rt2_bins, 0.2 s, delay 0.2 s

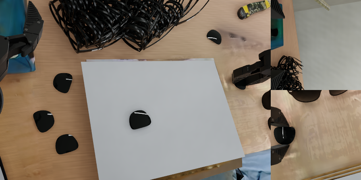R 405 -444 13, 0 0 -100, 14 99 0, 43. L 482 239 240, 95 -13 -30, -14 -99 0, 108. Camera 153 196 759, 26 -34 -90, -10 -94 33

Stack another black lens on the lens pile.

0 128 128 150 128 128 127 172 128 128 128 128 128 128 0
